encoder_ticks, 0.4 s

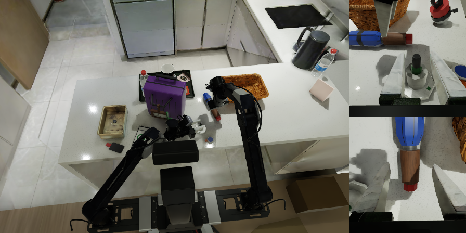R joints 9 142 -115 42 -7 -6, 509 -268 68, 31 -5 -95, 22 -97 12, 56. L joints -44 162 -88 -69 -27 6, 406 -160 70, 33 -94 -8, -94 -33 0, 34. Camera -155 9 1018, 55 -3 -83, -9 -100 -2
2153,3666,745,2527,1969,1978,56,1547,3896,1043,1260,1742,2111,34

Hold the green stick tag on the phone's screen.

2153,3666,745,2527,1969,1978,56,1540,3905,1007,1295,1756,2109,35
